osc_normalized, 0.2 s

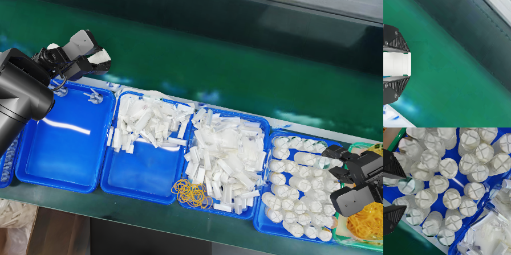R 349 -585 163, 7 5 -100, 89 44 8, 45. L 677 89 82, 38 -24 -89, -84 -49 -22, 39. Camera 424 -180 920, 3 -1 -100, -1 -100 1

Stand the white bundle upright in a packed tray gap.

[-0.002, 0.022, 0.022, 0.054, -0.047, -0.026, 0.15, -0.009, 0.002, 0.175, -0.115, 0.050, 0.062, 0.56]
